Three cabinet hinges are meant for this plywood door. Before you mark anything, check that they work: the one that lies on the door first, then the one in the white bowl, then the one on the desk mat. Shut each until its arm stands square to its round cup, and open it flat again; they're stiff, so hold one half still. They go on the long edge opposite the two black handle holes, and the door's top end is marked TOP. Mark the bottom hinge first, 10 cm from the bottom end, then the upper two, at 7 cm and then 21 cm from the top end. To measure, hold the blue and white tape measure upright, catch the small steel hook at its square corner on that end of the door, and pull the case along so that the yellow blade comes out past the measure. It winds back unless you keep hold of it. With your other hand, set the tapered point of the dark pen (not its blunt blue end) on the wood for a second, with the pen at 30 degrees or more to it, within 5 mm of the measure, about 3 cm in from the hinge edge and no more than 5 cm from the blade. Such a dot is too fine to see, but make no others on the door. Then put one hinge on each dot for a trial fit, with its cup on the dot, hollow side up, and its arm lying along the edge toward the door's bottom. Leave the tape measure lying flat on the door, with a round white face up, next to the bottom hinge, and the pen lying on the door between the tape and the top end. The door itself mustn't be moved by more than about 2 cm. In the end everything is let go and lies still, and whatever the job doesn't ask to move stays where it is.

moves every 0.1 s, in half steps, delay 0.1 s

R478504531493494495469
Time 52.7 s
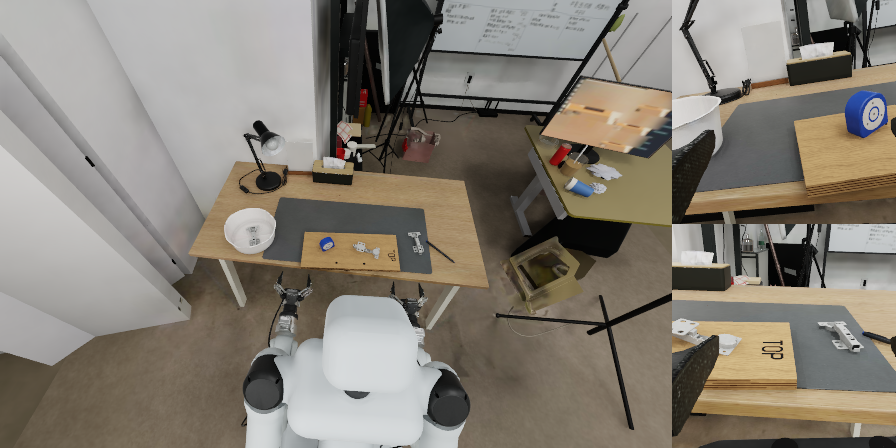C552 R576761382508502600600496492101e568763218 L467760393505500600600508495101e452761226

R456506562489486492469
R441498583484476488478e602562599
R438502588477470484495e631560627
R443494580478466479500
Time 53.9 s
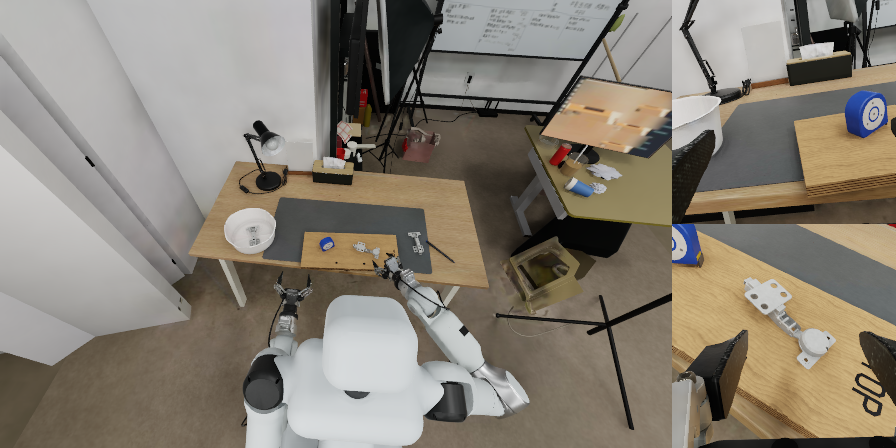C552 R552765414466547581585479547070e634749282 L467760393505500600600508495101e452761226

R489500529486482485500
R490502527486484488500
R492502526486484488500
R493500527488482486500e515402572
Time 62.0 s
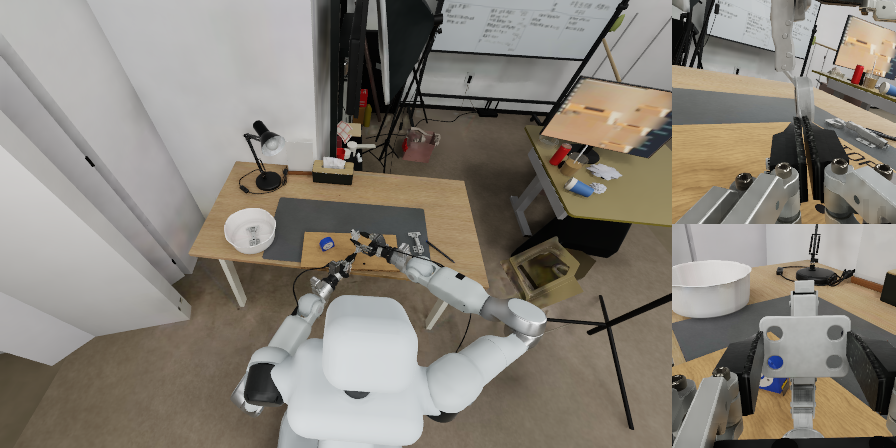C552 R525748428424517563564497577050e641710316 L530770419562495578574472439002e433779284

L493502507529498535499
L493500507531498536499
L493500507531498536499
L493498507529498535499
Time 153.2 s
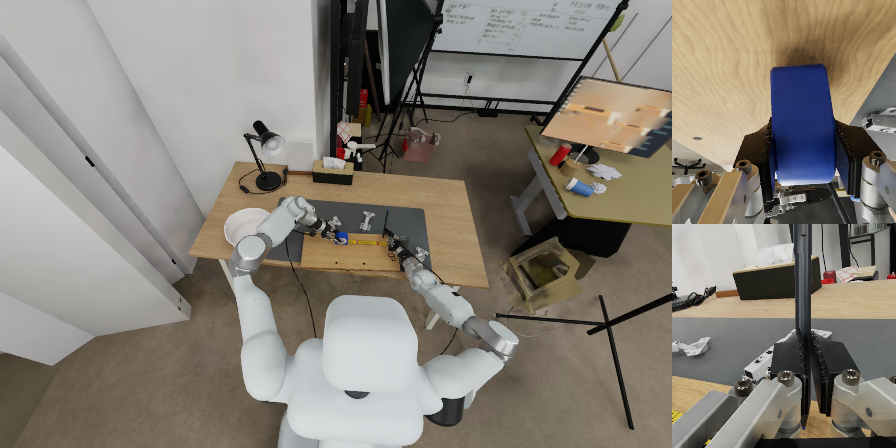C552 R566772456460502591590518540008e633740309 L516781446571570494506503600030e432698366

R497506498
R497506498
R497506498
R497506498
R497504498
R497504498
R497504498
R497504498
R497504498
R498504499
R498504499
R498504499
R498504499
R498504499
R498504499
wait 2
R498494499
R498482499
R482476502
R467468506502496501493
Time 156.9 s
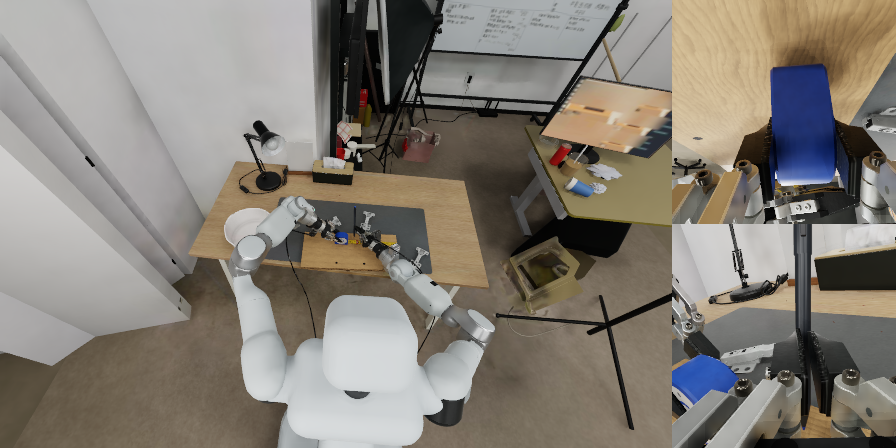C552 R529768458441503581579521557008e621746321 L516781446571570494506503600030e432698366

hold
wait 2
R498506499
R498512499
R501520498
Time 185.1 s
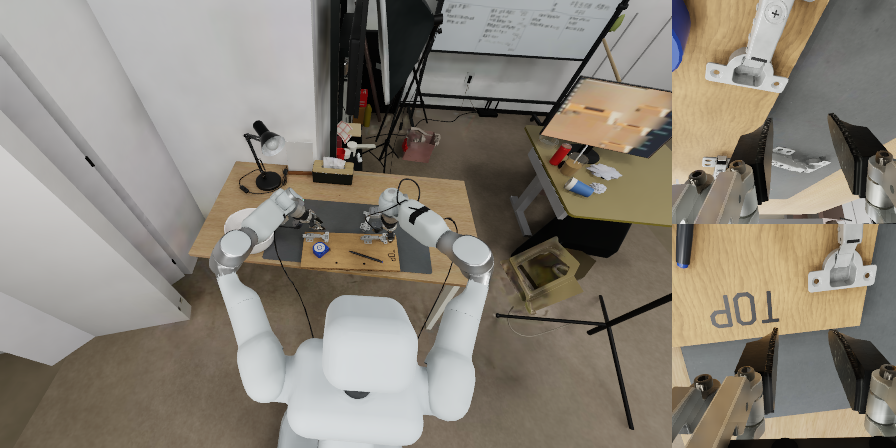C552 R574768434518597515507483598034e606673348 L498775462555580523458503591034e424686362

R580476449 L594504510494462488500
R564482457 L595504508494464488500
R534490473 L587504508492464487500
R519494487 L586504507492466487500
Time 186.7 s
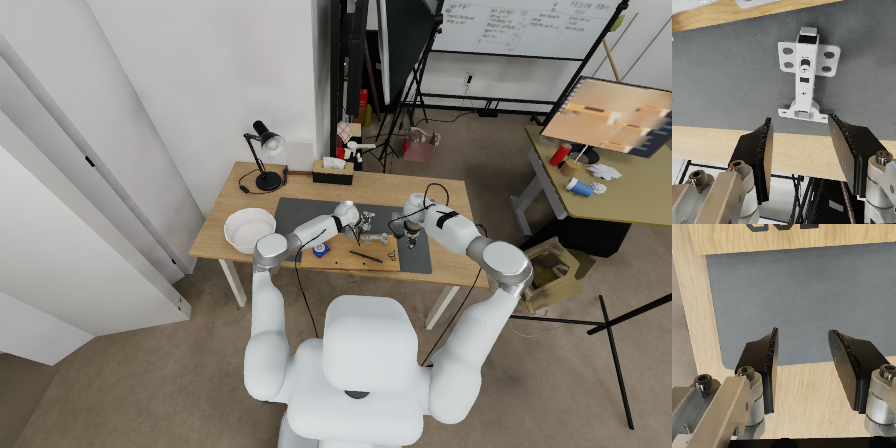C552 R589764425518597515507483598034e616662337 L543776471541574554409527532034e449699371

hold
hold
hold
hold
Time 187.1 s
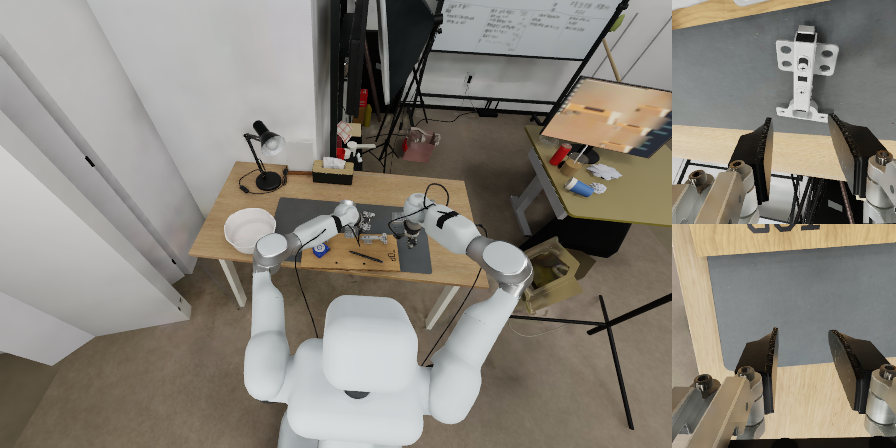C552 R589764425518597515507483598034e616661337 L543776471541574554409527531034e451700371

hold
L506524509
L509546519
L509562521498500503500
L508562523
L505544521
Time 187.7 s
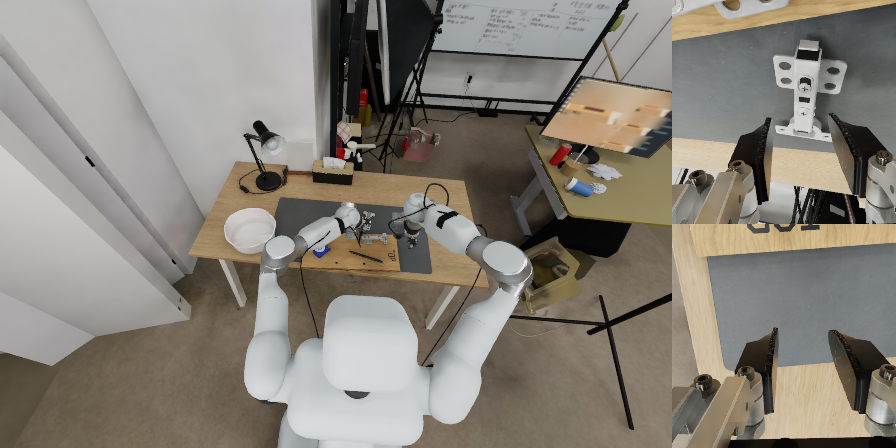C552 R589764425518597515507483598034e616661337 L547785475541574553409527532034e456704371

L500534514
L499518509500500500466
L500510503500500500466
L499504502500500500478
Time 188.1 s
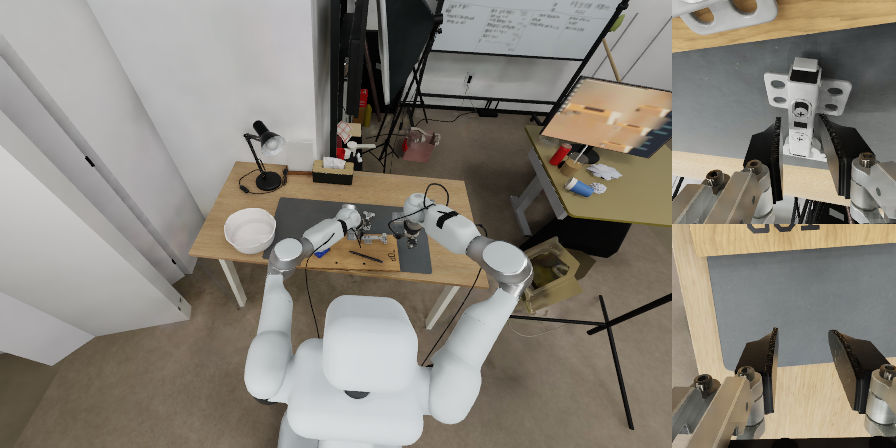C552 R589764425518597515507483598034e616661337 L547789476541574553409528531017e461707371

L497504500500500503485
L498504499500500503485
L498504499500500503485
L498504499
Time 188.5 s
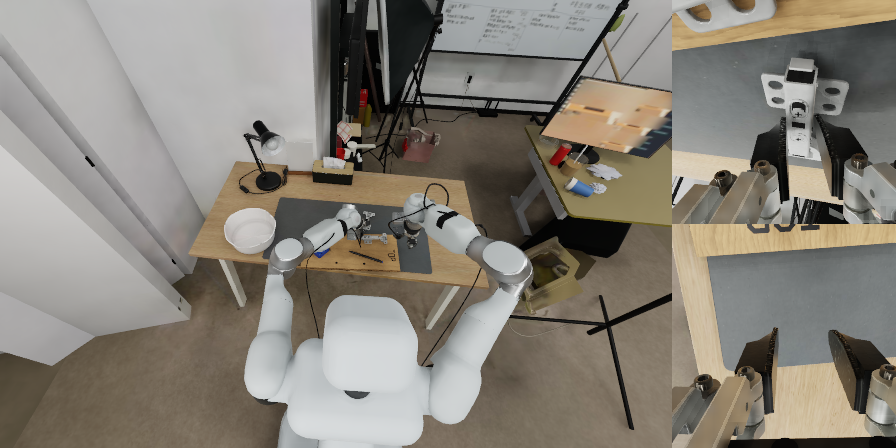C552 R589764425518597515507483598034e616661337 L547789477541574553409528531017e461707371

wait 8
L497482498500502500490
L495462497500504500490
L487452491504518501490
L484448484509530501490
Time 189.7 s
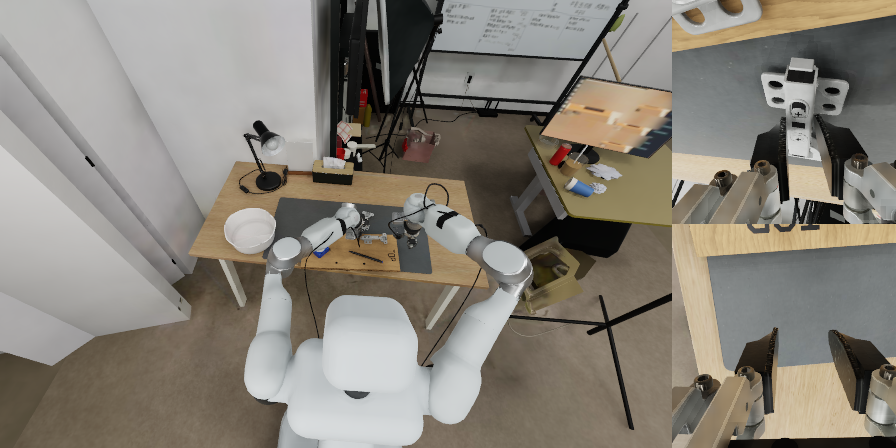C552 R589764425518597515507483598034e616661337 L545785475543575551411526537017e456704371

L467466474510538502490
L464476467512546504490
L460482467513548506490
L461480468511548505490
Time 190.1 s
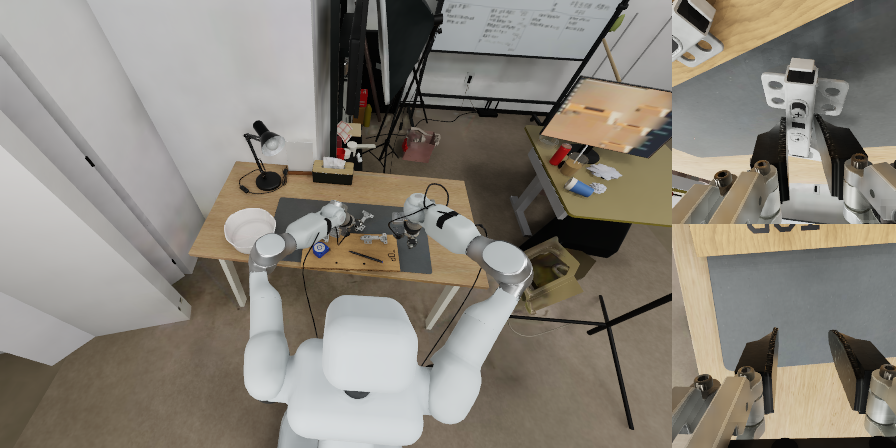C552 R589764425518597515507483598034e616661337 L537782470554573542426518565017e445697370

L461478468512548504490
L456478472514546505490
L458480470513546506490
L460478470511546505490
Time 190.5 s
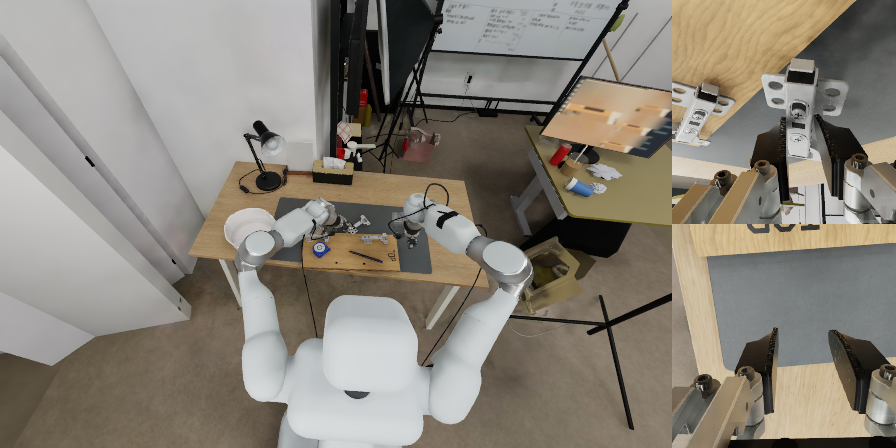C552 R589764425518597515507483598034e616661337 L529780462563573526454509588017e438692368

L453476477512546504490
L448476480514546505490
L449480481514544505490
L455480480514542505490
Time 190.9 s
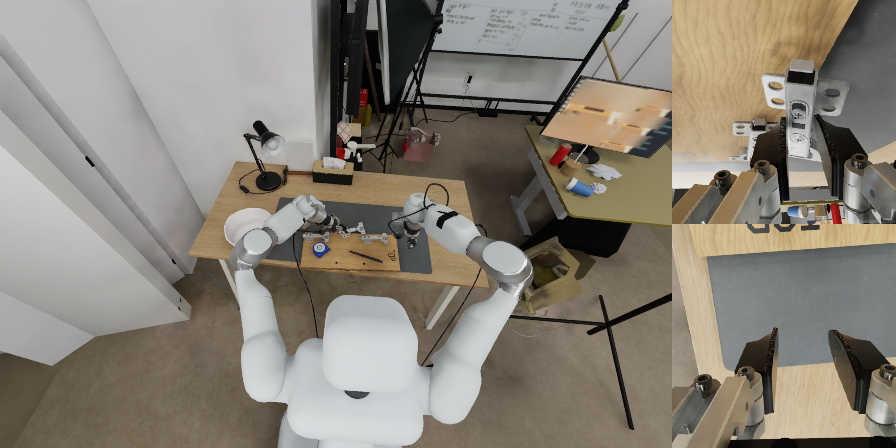C552 R589764425518597515507483598034e616661337 L520778454567574508488500599017e437689368

L464498489510532502490
L475510494508524503490
L488526496503512502490
L500528500
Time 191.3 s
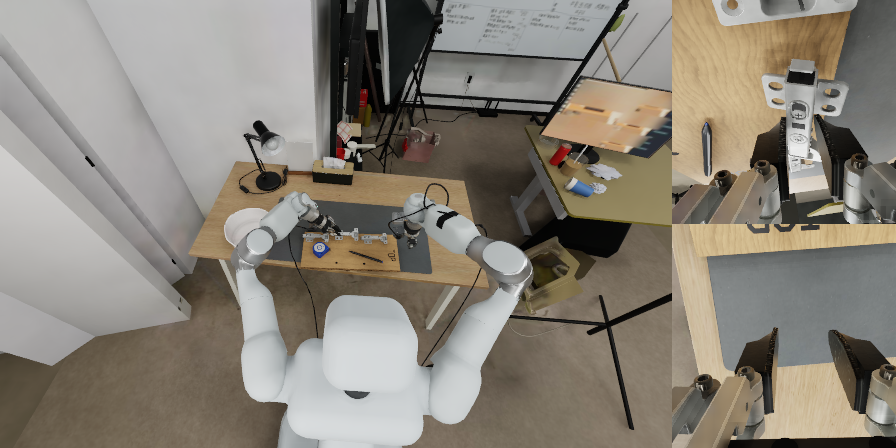C552 R589764425518597515507483598034e616661337 L514781452565576500506494600017e438691368

L503518502
L503508502
L502506501501500498518
L501506498501500498519
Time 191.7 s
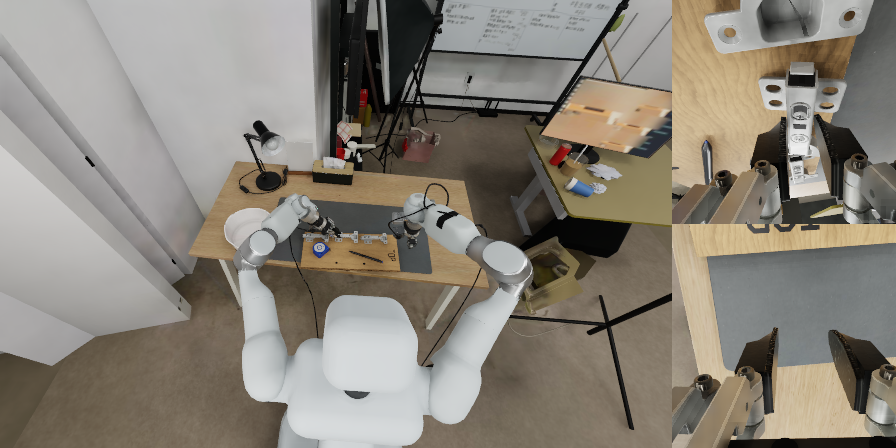C552 R589764425518597515507483598034e616661337 L515784453566575501506494600018e439693368

L502502497498500499516
L504496498498500499505
L504494498
L504492501
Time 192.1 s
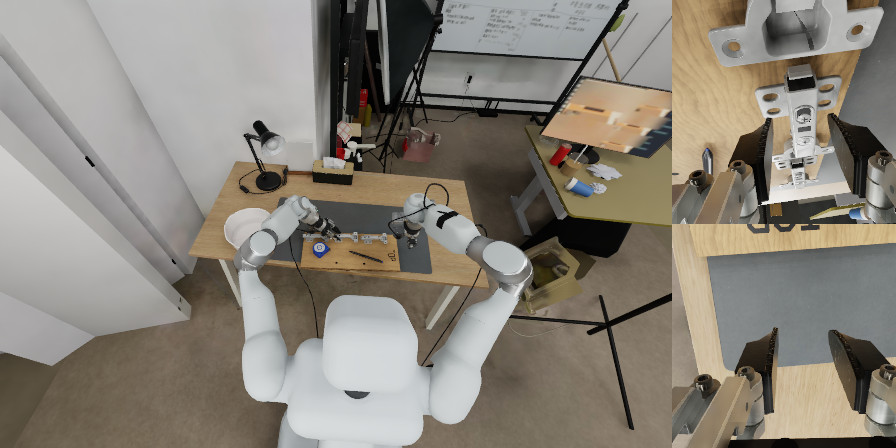C552 R589764425518597515507483598034e616661337 L514785452566575501506494600034e439694368

L504494501
L503494500
L502496501
hold
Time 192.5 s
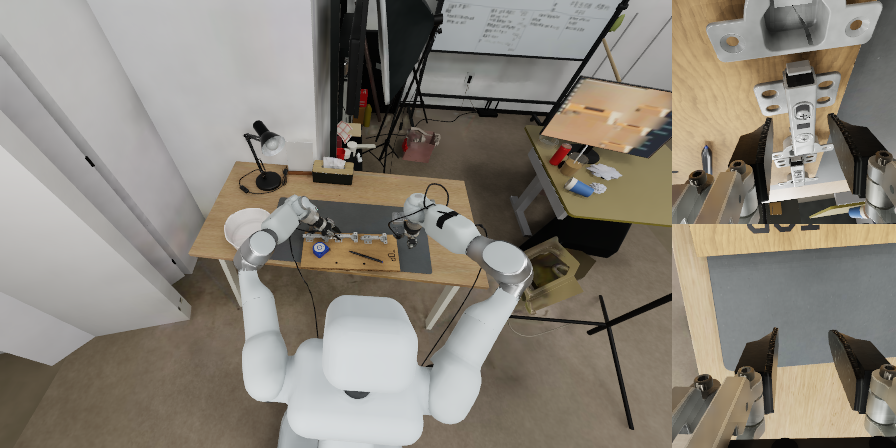C552 R589764425518597515507483598034e616661337 L515784452566575501506494600034e438693368

hold
hold
L493480500
L486462500
L467448491
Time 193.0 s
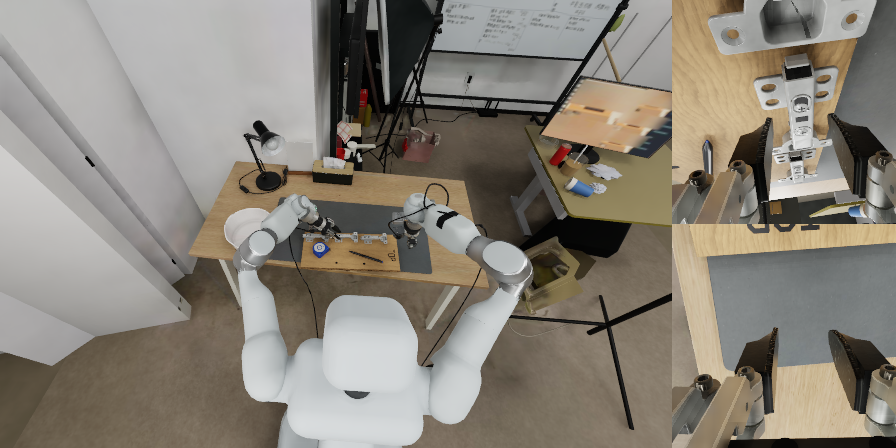C552 R589764425518597515507483598034e616661337 L513780453566575501505494600034e436691367

L458448480
L437456465502502501500
L423462453
L412468448
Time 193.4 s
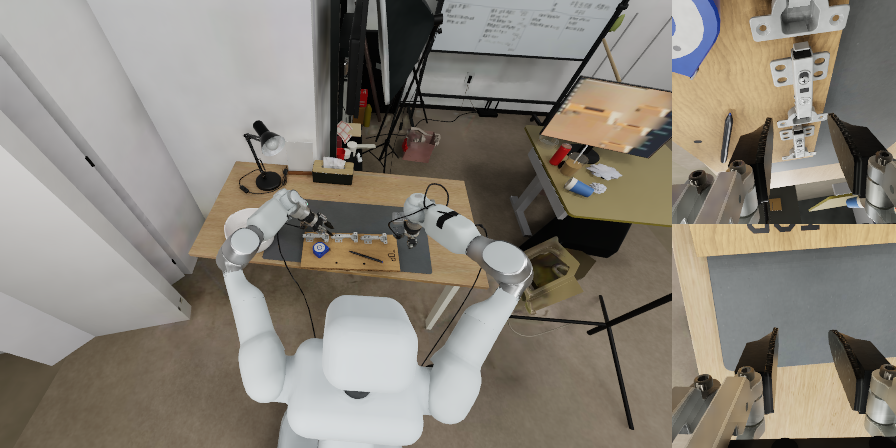C552 R589764425518597515507483598034e616661337 L500770448566575502505493600034e424683362

L412468445
L411468442499504502500
L413466443
L424470451e434490444
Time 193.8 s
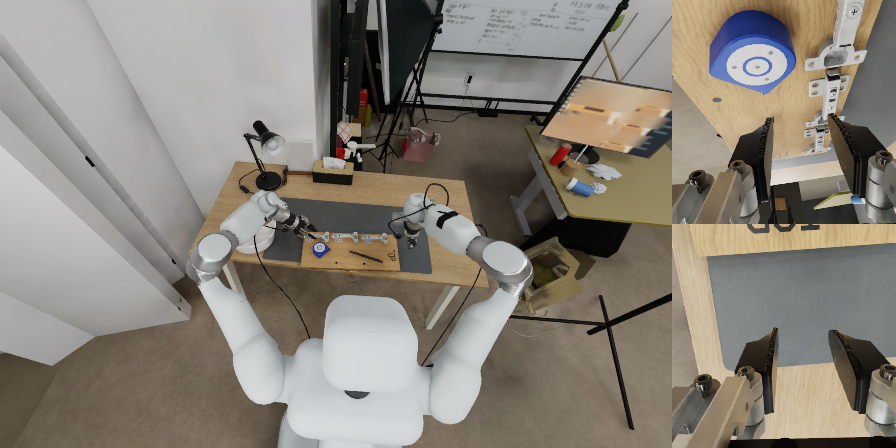C552 R589764425518597515507483598034e616661337 L482763438566575501506493600034e410677351

L432476457e442496447
L470486474
L495494489
L505502493
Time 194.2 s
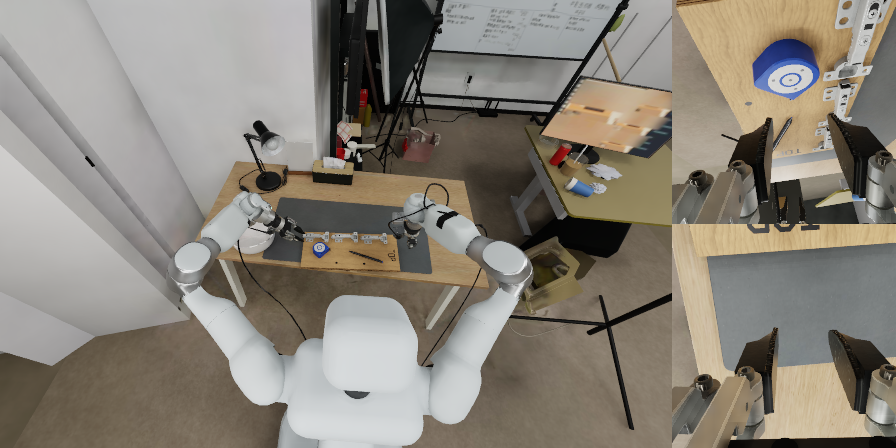C552 R589764425518597515507483598034e616661337 L473760433566575501506493600034e402676345

L502502494
L502502494
L502502497
hold
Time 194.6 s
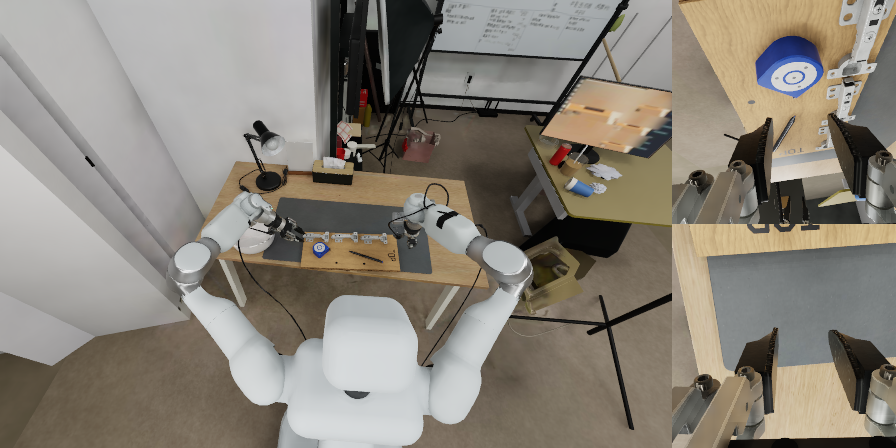C552 R589764425518597515507483598034e616661337 L473760432566575501507493600034e402676345

hold
hold
hold
hold
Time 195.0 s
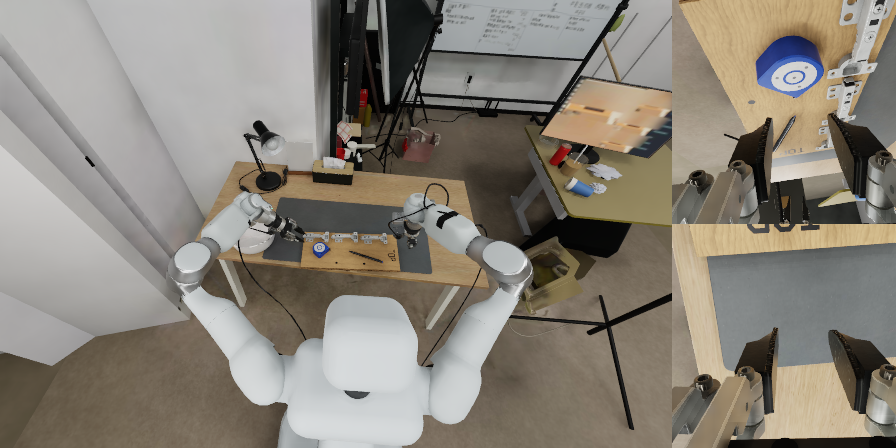C552 R589764425518597515507483598034e616661337 L473760432566575501507493600034e402676345

hold
hold
hold
hold
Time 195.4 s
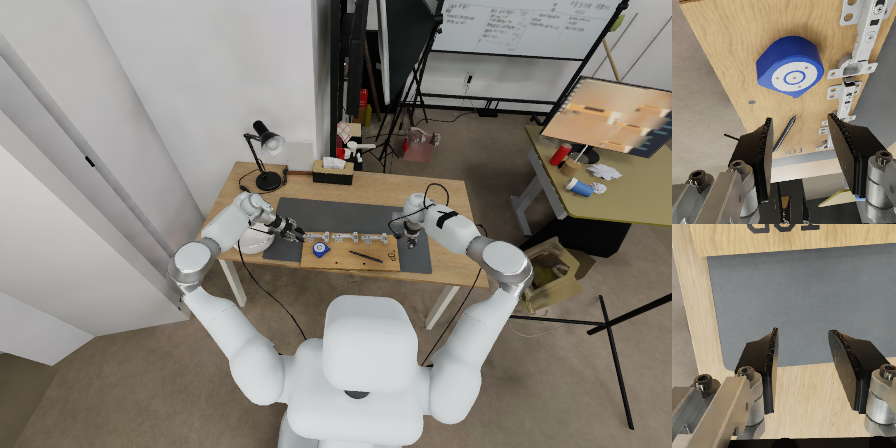C552 R589764425518597515507483598034e616661337 L473760432566575501507493600034e402676345

hold
hold
hold
hold
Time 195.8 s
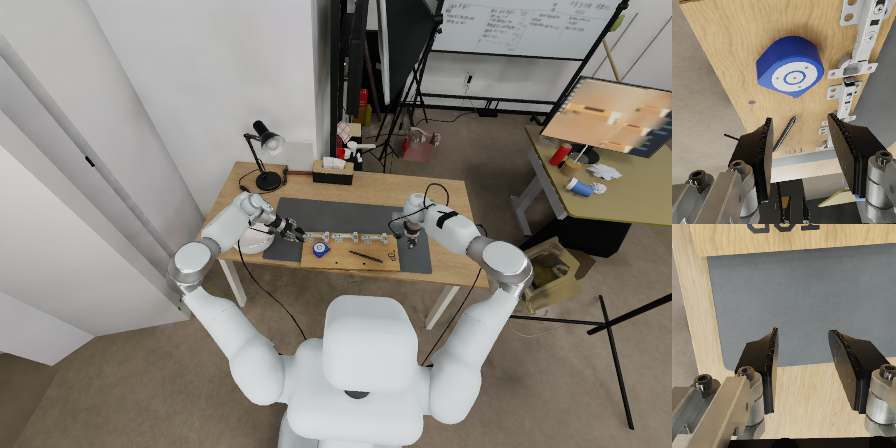C552 R589764425518597515507483598034e616661337 L473760432566575501507493600034e402676345

done
